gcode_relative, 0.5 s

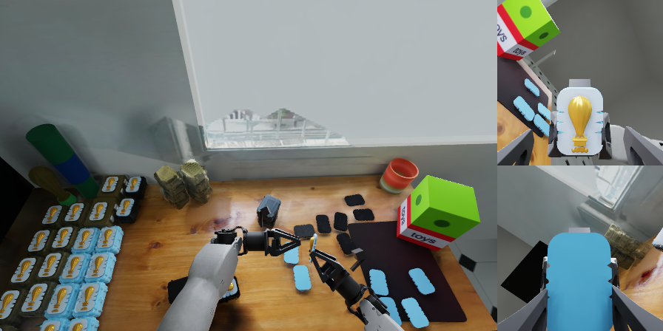R 429 -125 190, 66 70 28, 51 -14 -85, 49. L 463 -77 201, -6 -99 14, -52 15 84, 74. Base. Camera 161 59 901, 65 0 -76, 0 -100 -1

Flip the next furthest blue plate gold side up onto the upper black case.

T1 G91 G1 X1.3 Y1.2 Z2.2 A0.3 B-0.3 C0.0 S8.8
T2 G91 G1 X2.9 Y0.9 Z2.6 A-0.4 B-0.3 C0.3 S75.6
